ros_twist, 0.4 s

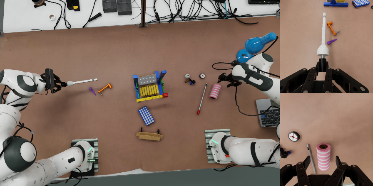R 418 -560 94, -21 18 -96, -47 -88 -7, 77. L 481 595 159, 3 -44 -90, -99 -10 1, 23. Camera 237 72 1203, 14 -1 -99, -7 -100 0

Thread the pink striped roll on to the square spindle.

right_twist: {linear: {x: 0.000, y: -0.001, z: 0.000}, angular: {x: 0.00, y: 0.00, z: 0.00}}
right_gripper: {position: 0.076}
left_twist: {linear: {x: 0.001, y: 0.000, z: 0.000}, angular: {x: 0.00, y: 0.00, z: 0.00}}
left_gripper: {position: 0.000}
